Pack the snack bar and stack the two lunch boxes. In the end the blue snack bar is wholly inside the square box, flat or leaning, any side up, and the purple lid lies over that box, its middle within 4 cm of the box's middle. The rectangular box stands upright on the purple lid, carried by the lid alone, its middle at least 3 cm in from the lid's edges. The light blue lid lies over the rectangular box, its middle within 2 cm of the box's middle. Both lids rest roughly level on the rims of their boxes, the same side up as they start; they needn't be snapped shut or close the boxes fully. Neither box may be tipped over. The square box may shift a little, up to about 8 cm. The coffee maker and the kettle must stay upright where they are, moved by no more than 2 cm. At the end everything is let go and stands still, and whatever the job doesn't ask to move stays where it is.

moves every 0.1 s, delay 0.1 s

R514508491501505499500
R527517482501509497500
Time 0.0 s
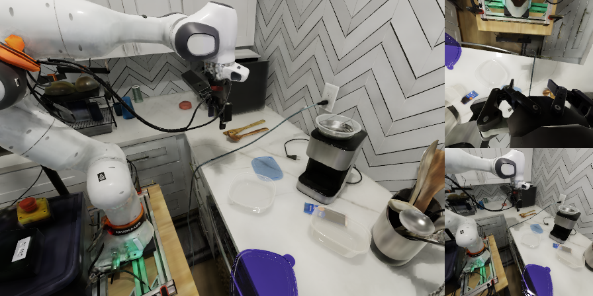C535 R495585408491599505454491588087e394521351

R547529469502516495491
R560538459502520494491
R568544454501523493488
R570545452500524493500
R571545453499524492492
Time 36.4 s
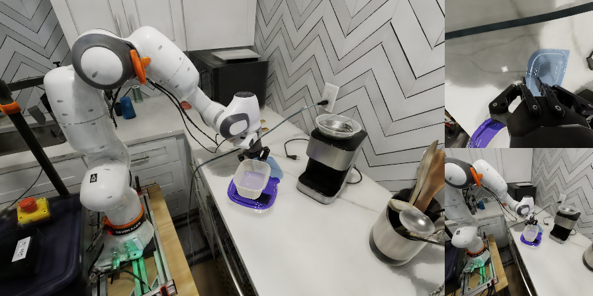C535 R537646417519598504596481519032e435521372

R497504500
R497504500
R497504500
R497504500
R497504500
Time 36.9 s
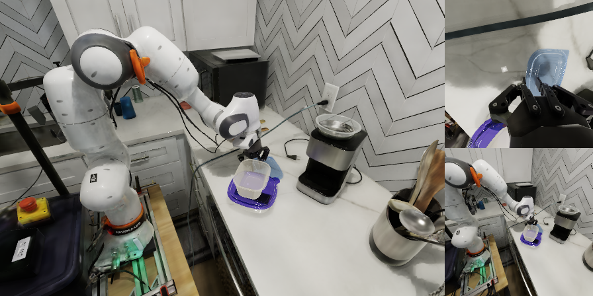C535 R537646417520598504596480519032e434520372

R497504500
R497503500
R497502500
R497502500499500501468
R497502500499500501468
R498502500499500501471
R497498499500500501481
R498497499500500501488
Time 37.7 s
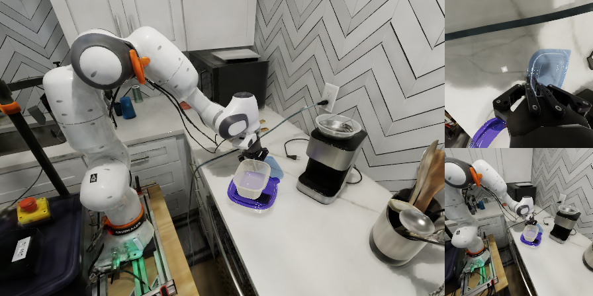C535 R537646417519598504596480518012e434520372

R498497499500500501488
R498485500500500501488
R498472500
R497448504
R496426508500500502490
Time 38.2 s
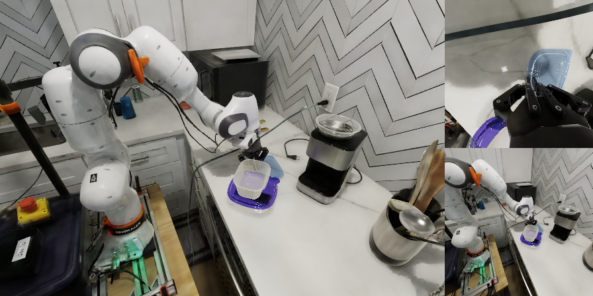C535 R537643417520598503596480518011e432520371

R495419509500501502490
R494422509501502503490
R492436505501503503490
R491447502501503503490
R489456497502505503490
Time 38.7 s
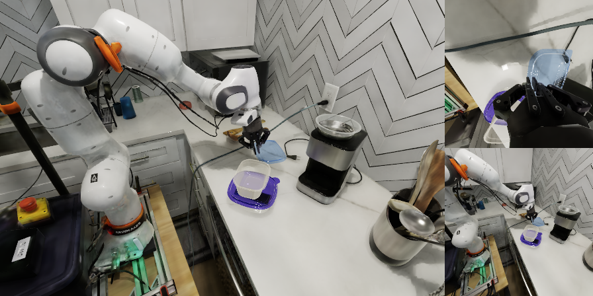C535 R536621418520598501597480516011e421518369

R487459494502507504490
R485463488502509504490
R484465482502511503490
R483471476502512503490
R481476473503512503490
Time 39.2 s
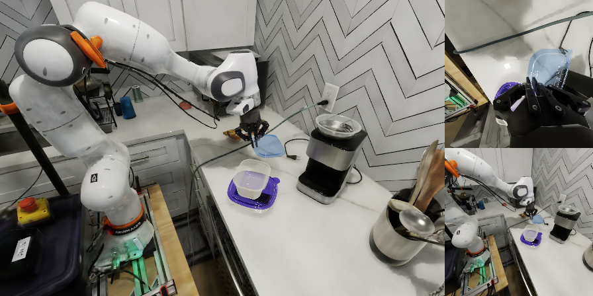C535 R532611413519598498598481505011e413518366

R479482471503512503490
R477485470503512502490
R472486464503515502490
R468486457503518502490
R463486447503522502490
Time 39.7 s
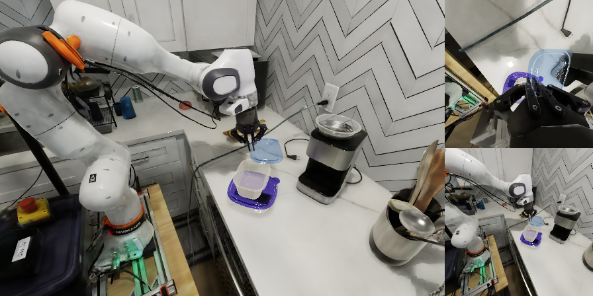C535 R526609401517598495598482488011e404518364

R459485439503524502490
R464498450503520502490
R471511464503515501490
R479512483503509501490
R488506495503505501490
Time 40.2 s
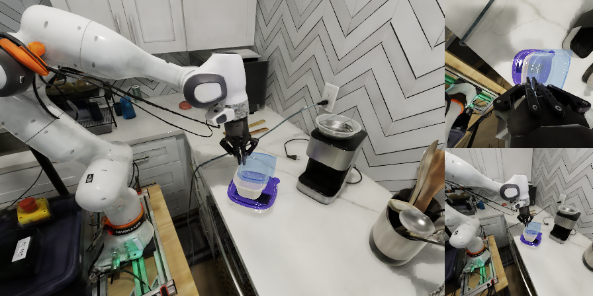C535 R516612383514599492593484466011e393521362

R496498501503502500490
R500493502503501499490
R502491503503500499490
R501491503503500499490
R501492503503500499490
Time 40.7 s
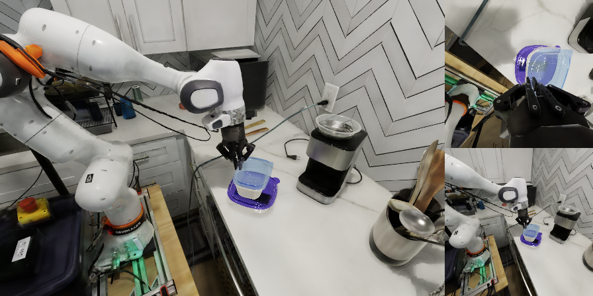C535 R514613382514599492592484464011e391521362

R501493502
R501496501
R501498500
hold
hold
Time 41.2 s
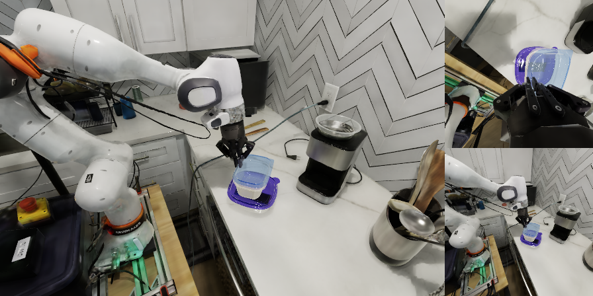C535 R515611383515599494592484463011e390522362

hold
hold
hold
R500508503
R499516505
R499516505
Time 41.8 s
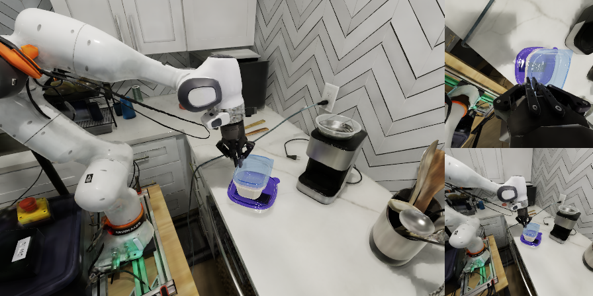C535 R514612383514599494592484464011e390521363

R500514503
R500509501
R500506500
R500504500500502499519
R500503500500501499519
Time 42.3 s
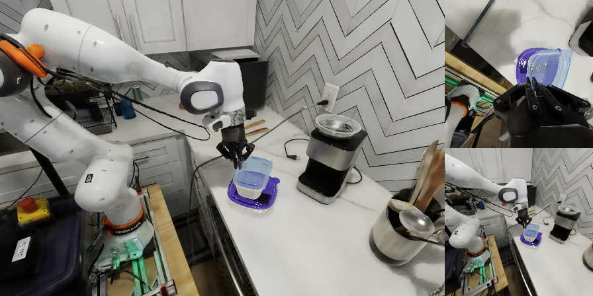C535 R514614384513599494592485465011e392521363

R500503500500501499519
R499503500500501499510
R498490500
R497477500
R492465503
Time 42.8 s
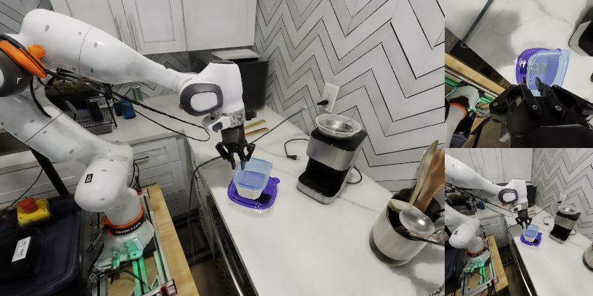C535 R515614384515599494592484464030e390521363

R486456505
R478454507500501502540
R472455509500501502540
R477468507500500502540
R483480505500500502540
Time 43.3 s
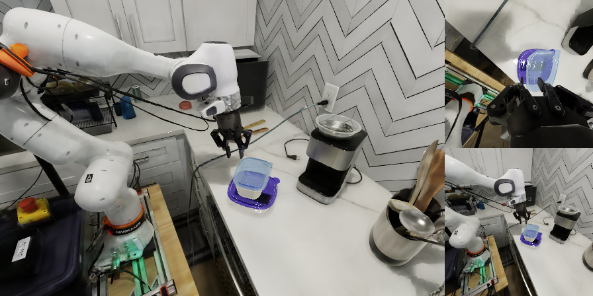C535 R510601386516599494592483464052e384523362

R489489503500500502536
R492495503500500503525
R493496503500500503516
R493496503500500503506
R494496503
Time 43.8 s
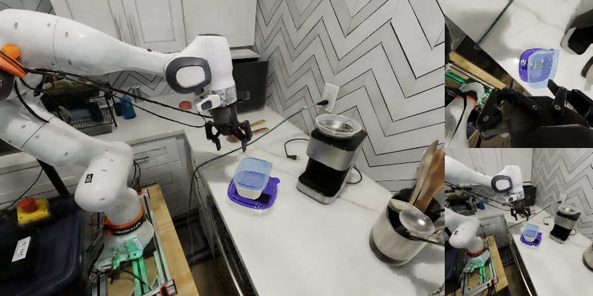C535 R508599386515599494592483464087e382525362

R497495502
R499496501
R500498499
hold
hold
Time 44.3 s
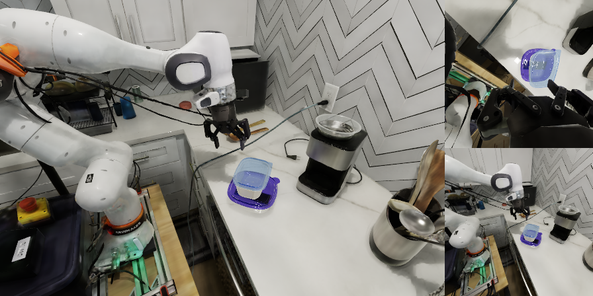C535 R507598387514599494592485464087e382525361

hold
hold
hold
hold
hold
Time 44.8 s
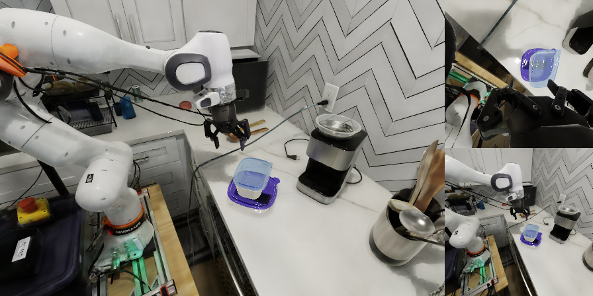C535 R507598387514599494592485464087e382525361

hold
hold
hold
hold
hold
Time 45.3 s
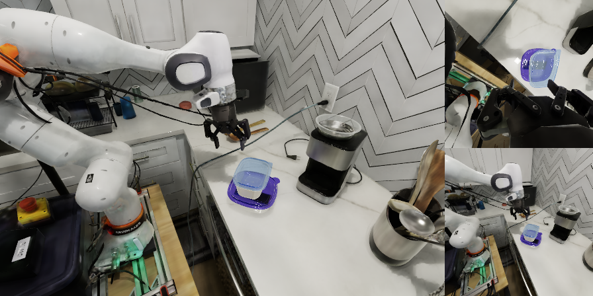C535 R507598387514599494592485464087e382525361

hold
hold
hold
hold
hold
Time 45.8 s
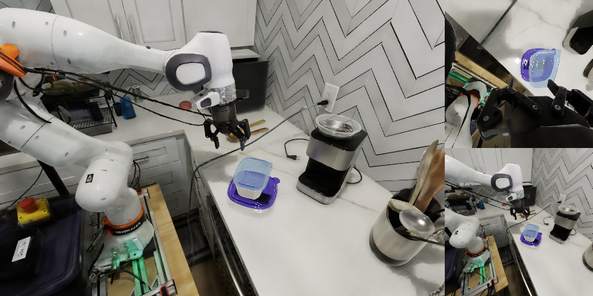C535 R507598387514599494592485464087e382525361

done
